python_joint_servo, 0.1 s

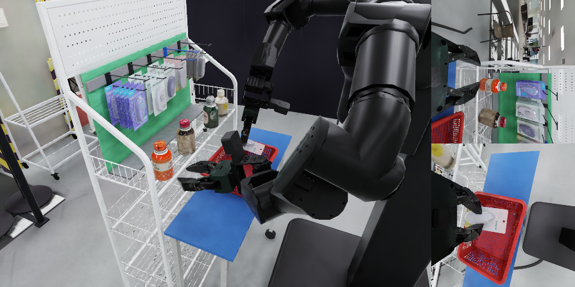R joints -80 -26 122 -104 36 -8 57, 357 -51 12, 16 -1 -99, -21 98 -4, 33. L joints 1 72 -64 -111 50 -33 46, 415 314 87, 96 0 -30, 0 -100 0, 50. Camera 50 872 618, 36 -76 -54, -91 -42 0
right.servo_j([-1.401, -0.453, 2.126, -1.814, 0.629, -0.147, 1.000])
right.gripper.move(0.033)
left.servo_j([0.023, 1.251, -1.118, -1.936, 0.874, -0.576, 0.802])
left.gripper.move(0.050)

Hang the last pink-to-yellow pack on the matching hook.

right.servo_j([-1.419, -0.513, 2.115, -1.854, 0.650, -0.161, 0.940])
right.gripper.move(0.020)
left.gripper.move(0.051)
